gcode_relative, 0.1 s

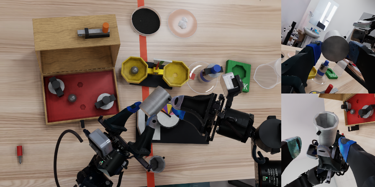R 261 -2 224, 36 87 -33, -11 -32 -94, 55. L 253 53 202, 74 -53 41, -67 -55 50, 40. Camera 152 207 873, 20 -20 -96, -4 -98 20

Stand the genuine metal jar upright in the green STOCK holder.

T1 G91 G1 X-0.1 Y0.6 Z-1.4 A-1.6 B2.2 C-0.4 S54.5
T2 G91 G1 X0.6 Y0.5 Z-0.5 A1.7 B-1.8 C0.5 S0.0
